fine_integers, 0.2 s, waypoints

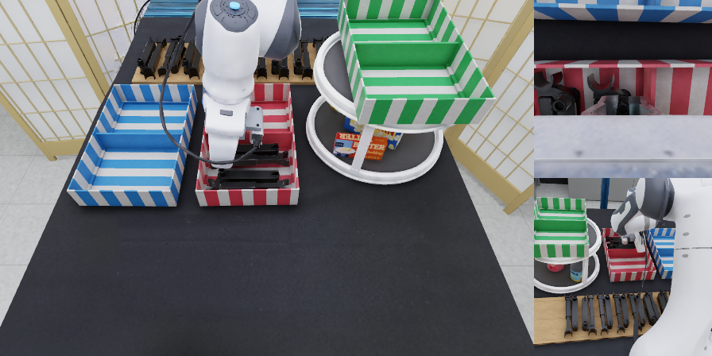R 673 -46 53, 1 -16 -99, -100 -6 0, 15. Camera 1133 71 566, -59 -3 -81, -5 100 0
67284,-4595,5336,22040,-20736,1770,1520

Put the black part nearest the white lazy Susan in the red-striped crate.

67493,-4785,4936,21888,-20846,1948,2824
